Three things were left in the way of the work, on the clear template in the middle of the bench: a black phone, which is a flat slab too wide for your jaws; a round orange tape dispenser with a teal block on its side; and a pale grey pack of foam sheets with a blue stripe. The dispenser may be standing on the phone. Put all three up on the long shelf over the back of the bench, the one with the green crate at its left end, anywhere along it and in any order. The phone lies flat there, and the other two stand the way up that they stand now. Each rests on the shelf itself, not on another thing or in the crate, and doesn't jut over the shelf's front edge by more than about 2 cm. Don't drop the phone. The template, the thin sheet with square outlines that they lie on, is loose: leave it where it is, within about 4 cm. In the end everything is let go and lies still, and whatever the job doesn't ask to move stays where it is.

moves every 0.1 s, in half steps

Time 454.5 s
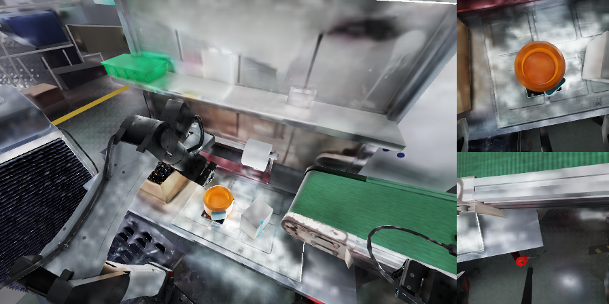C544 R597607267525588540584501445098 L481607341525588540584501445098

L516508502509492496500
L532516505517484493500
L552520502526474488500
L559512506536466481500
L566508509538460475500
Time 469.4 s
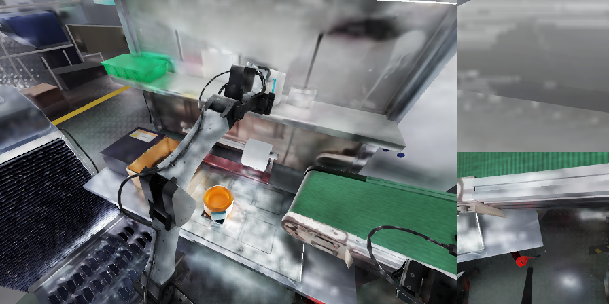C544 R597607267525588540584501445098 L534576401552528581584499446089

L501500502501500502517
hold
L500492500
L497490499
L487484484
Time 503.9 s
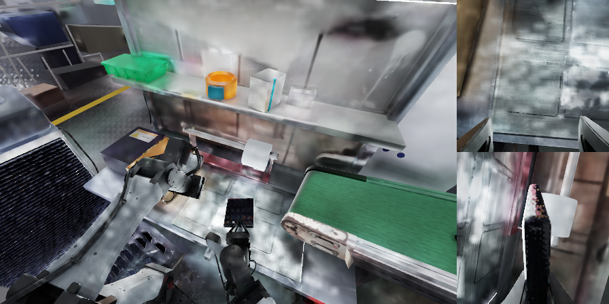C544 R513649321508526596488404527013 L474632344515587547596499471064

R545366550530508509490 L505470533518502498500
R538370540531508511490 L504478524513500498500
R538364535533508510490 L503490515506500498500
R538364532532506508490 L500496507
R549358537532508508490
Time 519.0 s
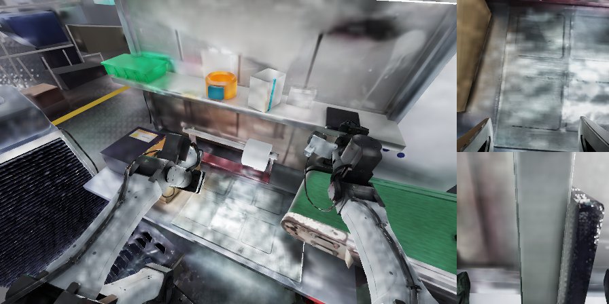C544 R594590365538505592501400504097 L474628348517583553595500470064

R487444470511500498500
R478418445517500496500
R469406424517500496500
R462390410520500494500
R464388413521500496500
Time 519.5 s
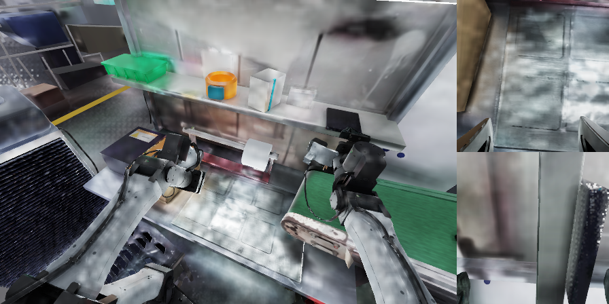C544 R593591358538509592502400509097 L474628348517583553595500470064

R468398423521502496500
R471414438518502495500
R470426448517500496500
R472430454517500496500
R474428457517500496500
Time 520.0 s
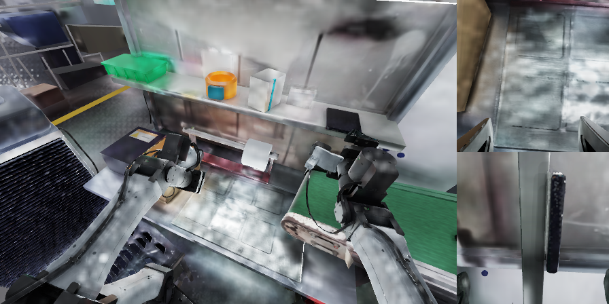C544 R590587350538508592502400508097 L474628348517583553595500470064

R474424457517500496500
R475422459518500495500
R474426457518500495500
R475428459517500496500
R477428462517500496500
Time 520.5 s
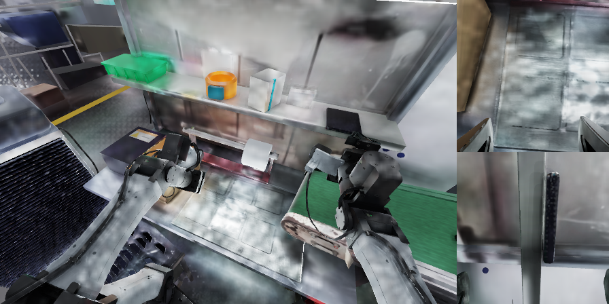C544 R589586347538508592502400508097 L474628348517583553595500470064

R479426468518500495500
R481430472518500495500
R482434476517500496500
R482434476517500496500
R482432476517500496500
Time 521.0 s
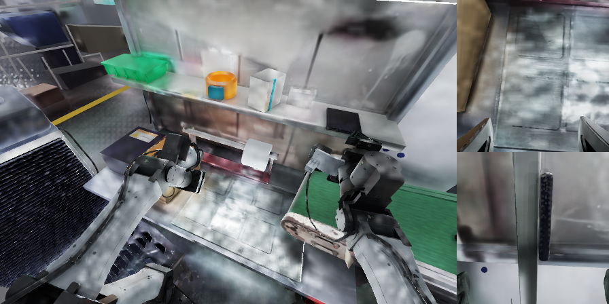C544 R588584345538506592502400506097 L474628348517583553595500470064

R486436478517500496500
R492452484512500497500
R498474494509502499500
R501492502
R501498504
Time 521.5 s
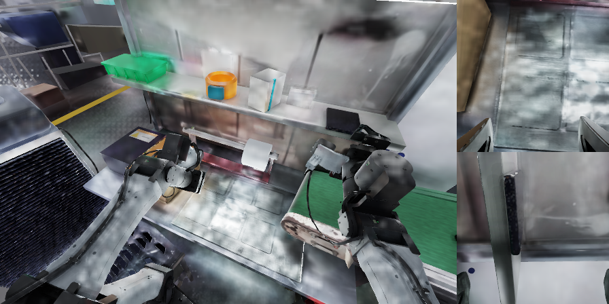C544 R586577342539500592500400500097 L474628348517583553595500470064

R501500504
R501502504
R501502504
R501502504
R501504504
R501504504
R501504504
R501502504
R501502504
hold
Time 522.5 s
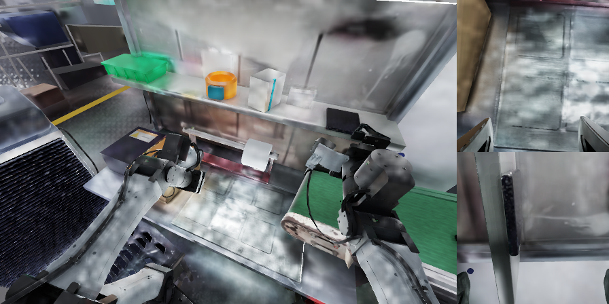C544 R586577343539499592500400499097 L474628348517583553595500470064

hold
hold
hold
hold
hold
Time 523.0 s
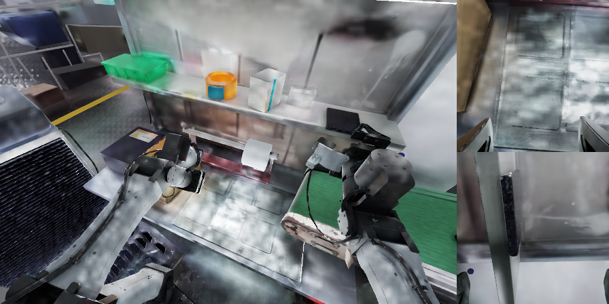C544 R586577343539499592500400499097 L474628348517583553595500470064

hold
hold
hold
hold
hold
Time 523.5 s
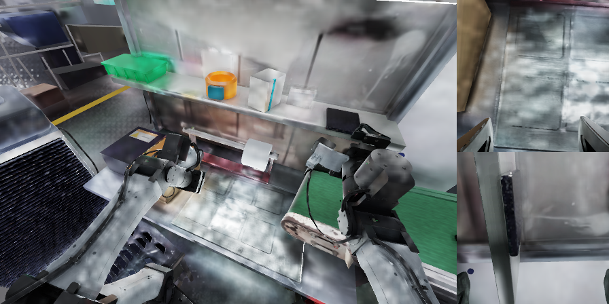C544 R586577343539499592500400499097 L474628348517583553595500470064

hold
hold
hold
hold
hold
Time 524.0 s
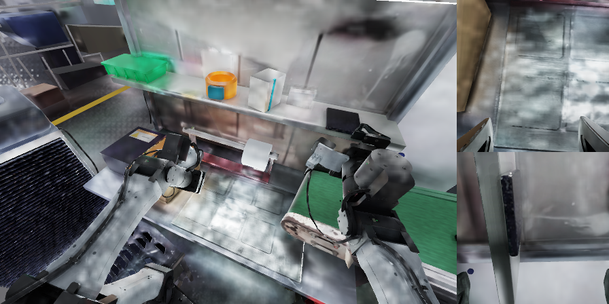C544 R586577343539499592500400499097 L474628348517583553595500470064

done
